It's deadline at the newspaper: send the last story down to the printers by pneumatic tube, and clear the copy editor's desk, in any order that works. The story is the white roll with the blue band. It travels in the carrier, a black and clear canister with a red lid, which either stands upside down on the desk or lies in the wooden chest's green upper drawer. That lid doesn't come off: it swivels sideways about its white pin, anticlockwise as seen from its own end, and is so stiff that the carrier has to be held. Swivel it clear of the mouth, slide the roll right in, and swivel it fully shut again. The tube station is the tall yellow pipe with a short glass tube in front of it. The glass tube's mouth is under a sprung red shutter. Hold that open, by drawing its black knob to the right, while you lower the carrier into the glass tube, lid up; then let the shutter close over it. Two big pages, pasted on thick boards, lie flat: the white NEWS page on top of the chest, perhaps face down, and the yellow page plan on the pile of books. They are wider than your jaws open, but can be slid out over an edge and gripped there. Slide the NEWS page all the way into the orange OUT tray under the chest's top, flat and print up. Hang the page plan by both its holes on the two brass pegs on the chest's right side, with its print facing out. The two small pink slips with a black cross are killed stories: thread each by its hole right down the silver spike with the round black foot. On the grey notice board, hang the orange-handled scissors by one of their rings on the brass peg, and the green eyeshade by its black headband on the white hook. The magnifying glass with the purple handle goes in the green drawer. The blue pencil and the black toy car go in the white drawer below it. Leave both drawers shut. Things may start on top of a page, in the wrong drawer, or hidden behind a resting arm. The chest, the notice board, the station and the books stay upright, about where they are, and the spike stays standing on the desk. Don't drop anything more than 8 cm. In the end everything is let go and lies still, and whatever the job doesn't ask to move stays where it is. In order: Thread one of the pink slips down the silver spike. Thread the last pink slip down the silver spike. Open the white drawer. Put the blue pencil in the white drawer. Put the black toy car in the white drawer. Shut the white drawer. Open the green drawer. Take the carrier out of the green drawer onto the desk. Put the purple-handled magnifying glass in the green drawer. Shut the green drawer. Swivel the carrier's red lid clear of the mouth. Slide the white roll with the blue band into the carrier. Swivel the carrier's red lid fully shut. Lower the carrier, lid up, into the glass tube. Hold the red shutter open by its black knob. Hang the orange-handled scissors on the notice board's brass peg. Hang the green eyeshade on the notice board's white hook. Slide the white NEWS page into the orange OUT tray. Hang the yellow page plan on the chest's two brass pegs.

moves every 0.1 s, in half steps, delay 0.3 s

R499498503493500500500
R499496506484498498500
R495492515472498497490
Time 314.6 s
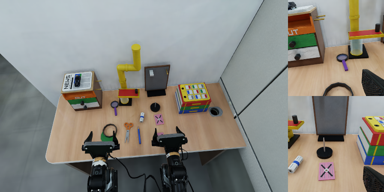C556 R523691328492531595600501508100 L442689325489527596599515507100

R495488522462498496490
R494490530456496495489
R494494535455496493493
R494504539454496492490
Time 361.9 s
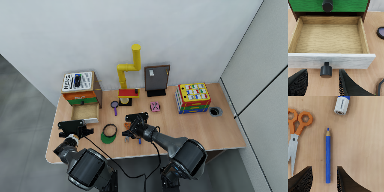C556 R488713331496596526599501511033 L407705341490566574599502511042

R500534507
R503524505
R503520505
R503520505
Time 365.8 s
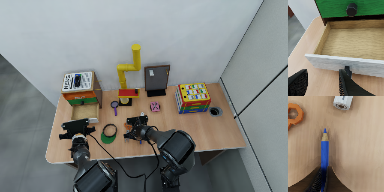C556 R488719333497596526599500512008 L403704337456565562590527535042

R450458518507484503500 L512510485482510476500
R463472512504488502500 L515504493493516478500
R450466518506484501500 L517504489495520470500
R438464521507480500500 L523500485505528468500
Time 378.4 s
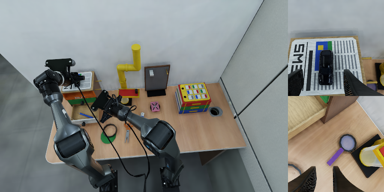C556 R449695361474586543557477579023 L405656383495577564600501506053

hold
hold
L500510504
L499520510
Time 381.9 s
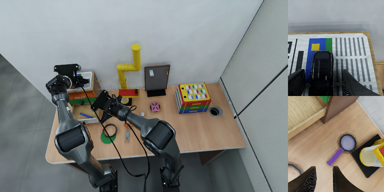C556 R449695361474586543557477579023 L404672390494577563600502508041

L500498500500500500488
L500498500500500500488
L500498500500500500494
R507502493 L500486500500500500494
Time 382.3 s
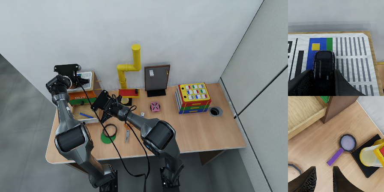C556 R449695361474586543557477579023 L404672390494577563600502508030

R513502487 L500474500500500500494
R526500474 L502454496500500500504
R532492465 L503440493
R527488468 L510446475498502501500
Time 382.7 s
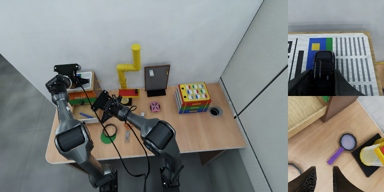C556 R451697359476588542556477579023 L404670390494578563600501508030

R521488474505500504500 L517458456496504500500
R516490477503500505500 L524472437496506500500
R515490479 L524478427496506500500
R512490478 L525494422494508502500
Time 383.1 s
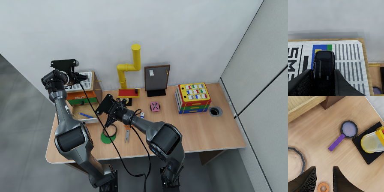C556 R456697355477588542557477579023 L405663387495579562600501507030

R512490478 L526506419493510500500
R505490485 L527520423491510501500
R500490493 L526530426491512501500
R494490499 L521544436493512500500
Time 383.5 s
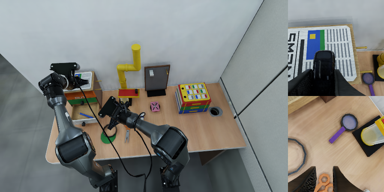C556 R460697351477587542557477579023 L410661376497581559600502502030

R494490499 L519554445492512498500
R494490499 L513564458493510500500
R494490499 L509568470494510502500
R494492499 L501572483497508502500
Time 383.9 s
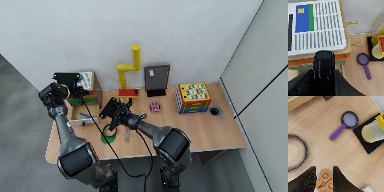C556 R461697350476587542557477579023 L414668364501584554600502495030

R497496499 L497574492498508501500
R497498499 L494574499498506501500
L493572504
L493556504500502500500
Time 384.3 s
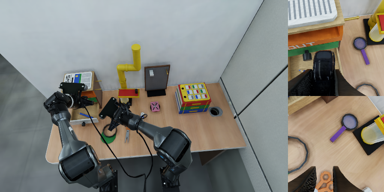C556 R460696350475586543557477579023 L416681360504587549599501488030

L492546505500502500500
L493540507
L494540506500502500500
L493536504
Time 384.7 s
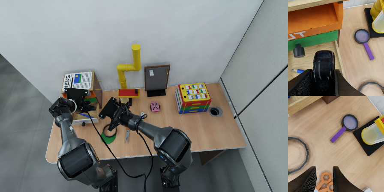C556 R460696350475586543557477579023 L416690360506588547599502486030

L494530502
L494526502
L494524502500498500500
L494522502
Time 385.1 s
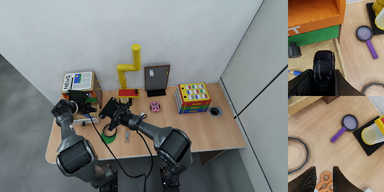C556 R460696350475586543557477579023 L415695361506588547599502484030

L494522502
L496520500500500500500
L496514500
L497510499
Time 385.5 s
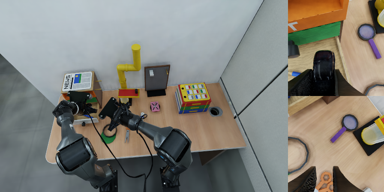C556 R460696350475586543557477579023 L415698362506588546599502484030

L496508498
L496506498
L498506497
L498506497
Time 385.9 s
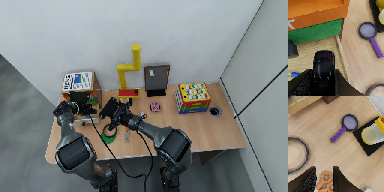C556 R460696350475586543557477579023 L415699362506589546599502483030

L499506498
hold
hold
hold
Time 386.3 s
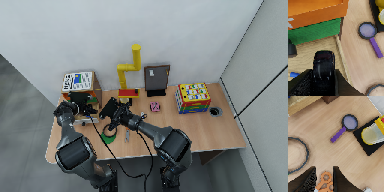C556 R460696350475586543557477579023 L415699362506588546599502484030

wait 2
L499510503
L499522506
L497542509
L495556515
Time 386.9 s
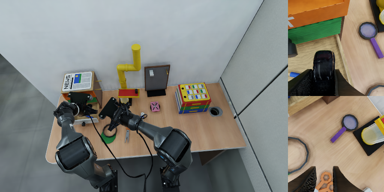C556 R460696350475586543557477579023 L415700362506588547599502484030

L495558515
L495552515
L499536513
L502524511
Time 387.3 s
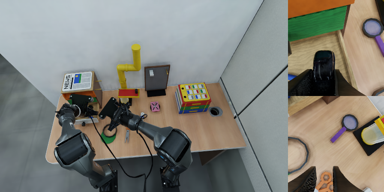C556 R460696350475586543557477579023 L414708363506589546599501485030

L504510507
L505504504
L507500503500502500516
L507500503500502500516
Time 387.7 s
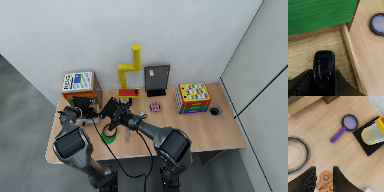C556 R460696350475586543557477579023 L413713365505588547599502485030

L507500503500502500509
L508500502
L506500501
L504500500
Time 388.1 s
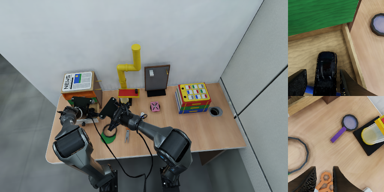C556 R460696350475586543557477579023 L413713365505588547599502485044

L503492498
L502484496
L503464491
L504444488
L503432486
